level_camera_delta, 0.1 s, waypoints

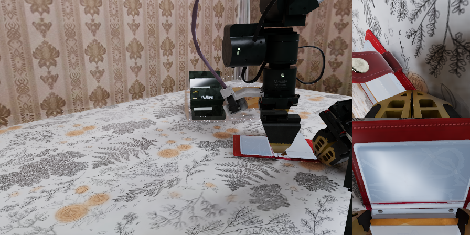R 189 202 523, 4 100 0, 21 -1 98, 85. L 257 215 470, -29 77 56, 35 63 -69, 0. Camera 228, 0 30 95, 100 0 0

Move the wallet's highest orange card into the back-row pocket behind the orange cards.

R494501502499499503497 L499507495495500501500
